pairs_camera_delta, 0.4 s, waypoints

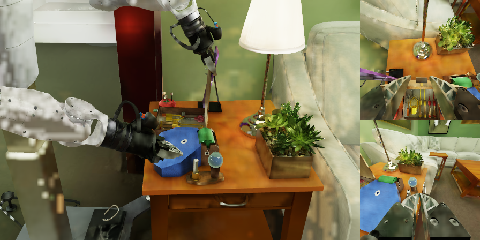R -9 97 950, 85 30 44, 27 47 -84, 7. L 121 -181 1244, 46 79 42, -4 49 -87, 43. Camera 681, 0 -87 -49

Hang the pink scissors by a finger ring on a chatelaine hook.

R: position x=+0 y=+0 z=+0 grip=-1 | L: position x=-26 y=-17 z=-10 rotation rx=-0.1 ry=+0.1 rz=+0.0 grip=+1
